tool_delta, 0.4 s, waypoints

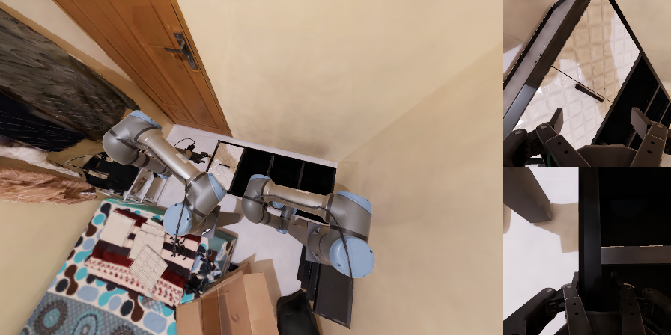R -15 1303 119, -36 93 9, 31 3 95, 45. L -501 1127 483, 56 82 12, 77 -57 28, 88. Camera 1598, -9 94 33, 100 10 0

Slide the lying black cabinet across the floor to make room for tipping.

R503507500500501500499 L500500500500500500499
